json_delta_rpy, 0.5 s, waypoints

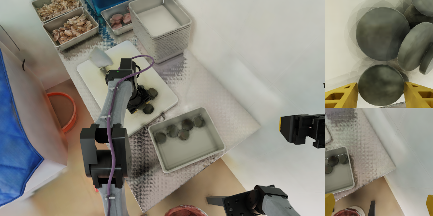R 176 -279 357, 63 -14 -76, -15 -99 5, 93. L 457 95 54, 9 -20 -98, 37 -90 22, 44. Camera 93 85 750, 43 -10 -90, -22 -97 0

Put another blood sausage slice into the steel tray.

{"right": {"position": {"x": -0.3, "y": 0.0, "z": -0.2}, "rotation": {"roll": 0.0, "pitch": 0.1, "yaw": -0.1}}, "left": {"position": {"x": -84.1, "y": -60.4, "z": 83.8}, "rotation": {"roll": 4.9, "pitch": -5.0, "yaw": -8.0}, "grip": 0.43}}
